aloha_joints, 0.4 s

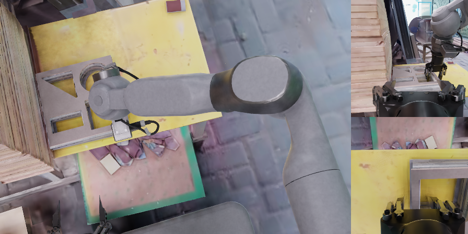R joints 20 87 -89 67 -23 12 -53, 544 59 15, 25 0 -97, 3 100 1, 49. L joints 126 -69 -30 -134 -11 -8 -6, 299 195 187, 95 -16 -26, -17 -99 1, 88. Camera 171 10 1204, 24 -7 -97, -29 -96 0
[2.207, -1.204, -0.516, -2.342, -0.200, -0.147, -0.099, 1.00, 0.353, 1.513, -1.552, 1.172, -0.395, 0.203, -0.924, 0.56]

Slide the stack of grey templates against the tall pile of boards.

[2.207, -1.204, -0.516, -2.342, -0.200, -0.147, -0.099, 1.00, 0.325, 1.501, -1.511, 1.168, -0.436, 0.211, -0.941, 0.57]
